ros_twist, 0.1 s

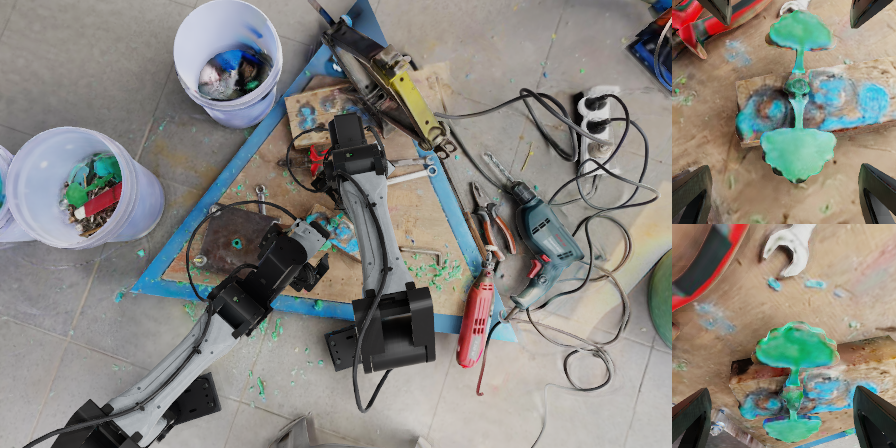R 283 -248 82, -6 12 -99, -87 -49 -1, 83. L 229 -152 84, 32 -49 -81, -84 -54 -1, 84. Camera 176 -199 981, 8 -2 -100, -31 -95 0

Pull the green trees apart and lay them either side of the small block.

right_twist: {linear: {x: 0.000, y: 0.000, z: 0.000}, angular: {x: 0.00, y: 0.00, z: 0.00}}
right_gripper: {position: 0.082}
left_twist: {linear: {x: -0.002, y: 0.003, z: -0.004}, angular: {x: 0.00, y: 0.00, z: 0.00}}
left_gripper: {position: 0.083}
